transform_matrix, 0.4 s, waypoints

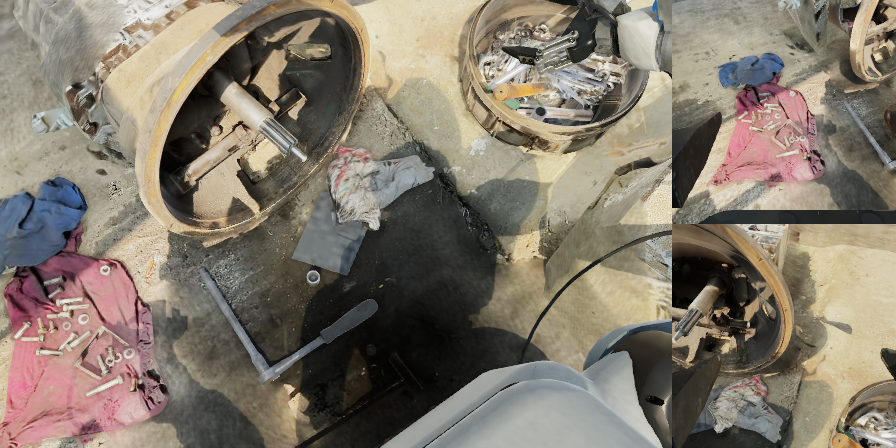R 431 -467 540, 77 27 -58, 33 -94 0, 101. L 302 446 541, 74 -32 -59, -39 -92 1, 101. Camera 154 35 1343, 22 -15 -96, -56 -83 0
right matrix: 0.549 0.334 0.766 0.431 0.194 -0.942 0.272 -0.467 0.813 -0.001 -0.582 0.540; gripper: 0.101
left matrix: 0.541 -0.394 0.743 0.302 -0.224 -0.919 -0.324 0.446 0.811 0.009 -0.586 0.541; gripper: 0.101

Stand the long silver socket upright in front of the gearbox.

right matrix: 0.699 0.008 0.715 0.477 -0.104 -0.988 0.112 -0.507 0.707 -0.153 -0.690 0.413
